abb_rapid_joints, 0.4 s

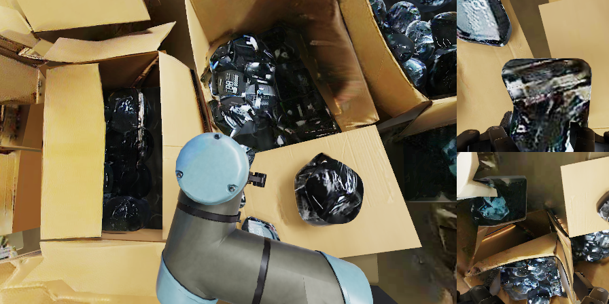R joints 44 -126 111 -96 -70 -40, 378 -285 610, 48 1 -88, 2 100 2, 87. L joints 76 -88 121 -123 -89 -2, 462 250 309, -1 3 -100, 19 98 3, 64. Camera 454 196 847, 12 12 -99, 1 -99 -12
T_ROB_R: MoveAbsJ [44.1,-126.4,111.4,-96.2,-69.7,-40.1], vmax, fine, tool0;
T_ROB_R: g_MoveTo 87.0;
T_ROB_L: MoveAbsJ [76.1,-87.8,120.7,-122.7,-89.0,-1.8], vmax, fine, tool0;
T_ROB_L: g_MoveTo 64.0;

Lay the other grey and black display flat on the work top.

T_ROB_L: MoveAbsJ [69.0,-85.6,126.0,-130.6,-90.5,-10.0], vmax, fine, tool0;
T_ROB_L: g_MoveTo 43.8;
